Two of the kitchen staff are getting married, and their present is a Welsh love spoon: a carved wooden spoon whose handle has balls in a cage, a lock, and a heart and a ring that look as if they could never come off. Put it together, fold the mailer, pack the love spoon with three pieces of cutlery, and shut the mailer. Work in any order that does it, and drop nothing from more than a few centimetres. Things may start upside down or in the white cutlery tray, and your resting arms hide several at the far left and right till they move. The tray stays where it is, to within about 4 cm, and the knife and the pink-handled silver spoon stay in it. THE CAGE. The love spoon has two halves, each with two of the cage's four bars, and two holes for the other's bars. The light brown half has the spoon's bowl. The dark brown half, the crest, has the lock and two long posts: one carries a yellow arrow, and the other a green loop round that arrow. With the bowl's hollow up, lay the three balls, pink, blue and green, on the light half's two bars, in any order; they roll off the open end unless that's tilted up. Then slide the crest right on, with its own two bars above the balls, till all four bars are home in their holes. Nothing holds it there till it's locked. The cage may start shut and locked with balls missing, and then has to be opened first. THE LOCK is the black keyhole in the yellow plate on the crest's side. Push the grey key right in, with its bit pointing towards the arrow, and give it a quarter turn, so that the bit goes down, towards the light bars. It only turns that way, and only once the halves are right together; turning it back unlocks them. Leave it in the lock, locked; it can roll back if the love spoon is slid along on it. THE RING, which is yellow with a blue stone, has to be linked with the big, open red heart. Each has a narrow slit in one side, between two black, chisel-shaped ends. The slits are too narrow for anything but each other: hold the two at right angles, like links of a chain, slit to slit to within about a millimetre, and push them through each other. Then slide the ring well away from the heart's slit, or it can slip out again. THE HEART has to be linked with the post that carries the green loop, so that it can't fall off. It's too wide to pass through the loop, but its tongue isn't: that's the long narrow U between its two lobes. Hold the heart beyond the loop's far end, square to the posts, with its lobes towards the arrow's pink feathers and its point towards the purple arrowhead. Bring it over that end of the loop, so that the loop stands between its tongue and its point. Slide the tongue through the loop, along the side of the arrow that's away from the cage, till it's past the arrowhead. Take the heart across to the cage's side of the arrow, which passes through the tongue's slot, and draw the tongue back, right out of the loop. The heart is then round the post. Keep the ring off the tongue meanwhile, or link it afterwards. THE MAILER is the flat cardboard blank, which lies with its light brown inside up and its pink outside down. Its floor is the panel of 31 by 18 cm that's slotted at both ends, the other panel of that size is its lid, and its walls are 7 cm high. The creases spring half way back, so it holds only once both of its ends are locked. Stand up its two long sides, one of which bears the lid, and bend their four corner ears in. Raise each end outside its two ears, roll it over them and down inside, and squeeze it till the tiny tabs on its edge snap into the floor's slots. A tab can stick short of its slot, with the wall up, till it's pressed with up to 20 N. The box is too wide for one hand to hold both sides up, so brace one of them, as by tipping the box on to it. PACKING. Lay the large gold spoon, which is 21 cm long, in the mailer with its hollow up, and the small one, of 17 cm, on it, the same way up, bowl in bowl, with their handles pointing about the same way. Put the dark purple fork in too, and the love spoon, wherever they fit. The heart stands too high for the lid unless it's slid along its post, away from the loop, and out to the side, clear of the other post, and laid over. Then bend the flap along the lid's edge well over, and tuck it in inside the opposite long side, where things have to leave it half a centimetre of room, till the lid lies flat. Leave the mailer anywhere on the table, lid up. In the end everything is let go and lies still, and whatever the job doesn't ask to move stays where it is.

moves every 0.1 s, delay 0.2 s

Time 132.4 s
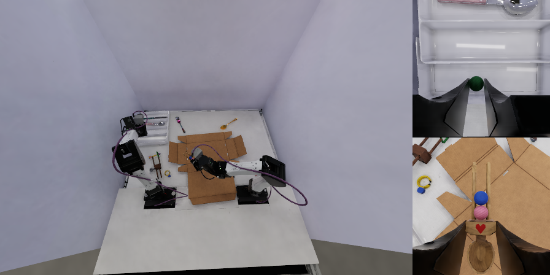C557 R481709339433546558564498577040 L385714400495571570600500508020

R502507499497502496490 L540506453482492496490
R502506499497502497490 L540505454482492496490
R502504499497502497490 L540504453483492497490
R501503498497502497490 L539503453483492497490
R501503498496502497490 L537504452482492497490
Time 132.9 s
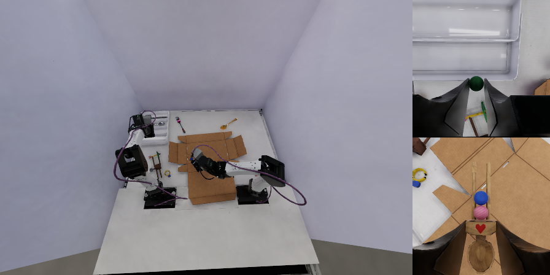C557 R483712338435550557565498576040 L402711392497579561599496509020

R500501499497502498490 L536504452482491497490
L535504452482491498490
R498497500 L535501454483491498490
R497497500 L535497455484491499490
R497497500 L534495456484491499490
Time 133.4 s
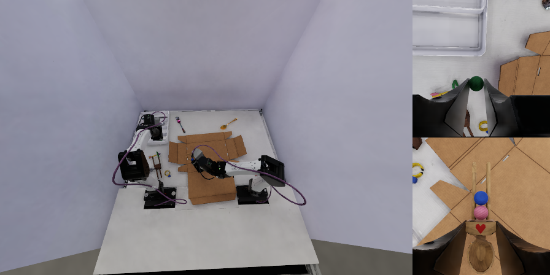C557 R484714338437553557566498575040 L420711383501587549599492512020

R497496500 L532492459485491500490
R497496500 L531490461486491500490
R497496500 L531489461487491500490
R497496501 L530490461486491500490
R497496500 L530490461486491501490
